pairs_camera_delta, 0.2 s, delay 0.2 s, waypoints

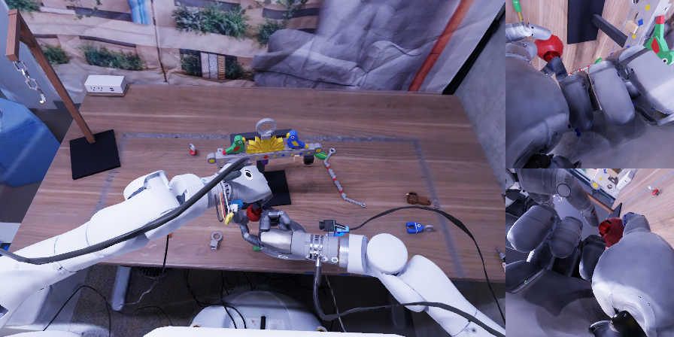R 8 99 755, -44 -69 57, 90 -27 36, 36, tips -51 -142 240, -49 -189 241, -19 -135 143, 4 -133 146, 21 -137 140. L -5 98 725, -18 41 90, 57 -70 43, 23, tips -79 150 215, -79 181 216, -35 141 113, -14 141 110, 7 145 107. Camera 881, 0 -58 -81

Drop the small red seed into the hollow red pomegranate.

R: position x=+0 y=+1 z=+0 rotation rx=+0.0 ry=+0.0 rz=+0.0 grip=-36 thumb thumb_x=+0 thumb_y=+0 thumb_z=+0 index index_x=+0 index_y=+0 index_z=+0 middle middle_x=+0 middle_y=+0 middle_z=+0 ring ring_x=+0 ring_y=+0 ring_z=+0 | L: position x=+3 y=+6 z=+3 rotation rx=+0.1 ry=+0.0 rz=+0.2 grip=+3 thumb thumb_x=+0 thumb_y=+0 thumb_z=+0 index index_x=+0 index_y=+0 index_z=+0 ring ring_x=+0 ring_y=+0 ring_z=+0 little little_x=+0 little_y=+0 little_z=+0
